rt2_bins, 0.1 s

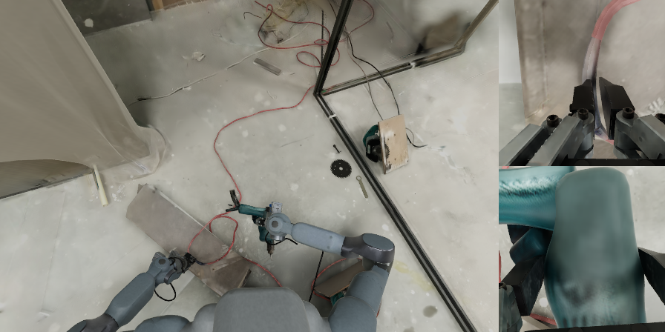R 445 -77 151, 28 9 -96, -13 -98 -14, 75. L 295 278 73, 25 -29 -92, 80 -47 36, 8. Camera 78 17 1524, 45 -1 -90, -3 -100 0

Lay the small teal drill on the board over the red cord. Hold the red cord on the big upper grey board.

0 127 133 128 128 128 125 169 128 128 124 128 128 128 255
